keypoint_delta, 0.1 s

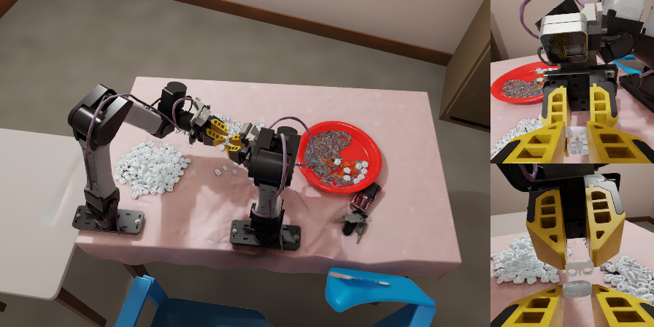R -48 1049 704, -90 9 42, 42 1 91, 20. L -65 1018 713, 92 9 -39, -39 4 -92, 16. Camera 1162, 0 85 52, 100 0 0

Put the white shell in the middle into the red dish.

R500500500503500507497500493 L499503497502501507498502497
